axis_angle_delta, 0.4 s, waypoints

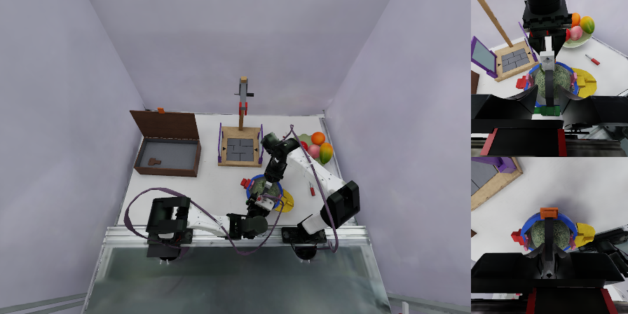R 223 -153 155, 12 -4 -99, -45 -89 -2, 18. L 141 -107 155, 89 -44 -15, -45 -89 -10, 47. Camera -132 25 973, 50 -2 -87, -1 -100 2

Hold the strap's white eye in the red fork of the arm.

right position: 0.0 0.0 0.0; rotation: -0.69 0.72 0.07 0.1; gripper: 0.0
left position: 1.0 -1.4 0.8; rotation: -0.84 0.29 -0.47 2.1; gripper: 4.8
